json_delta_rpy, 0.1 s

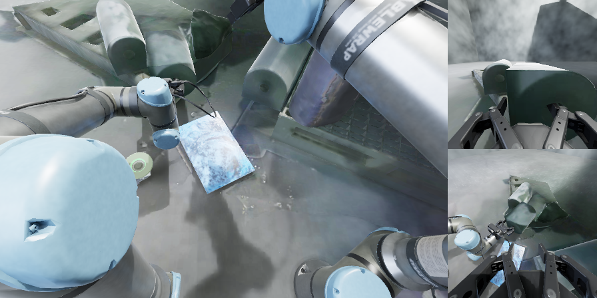R 581 -51 489, 44 49 -75, 74 -67 0, 58. L 682 212 208, 97 19 -12, 19 -98 0, 87. Camera 72 2 745, 49 -3 -87, -2 -100 2

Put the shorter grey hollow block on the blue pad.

{"left": {"position": {"x": -0.8, "y": 1.6, "z": -0.4}, "rotation": {"roll": 0.0, "pitch": -0.1, "yaw": -0.4}}}
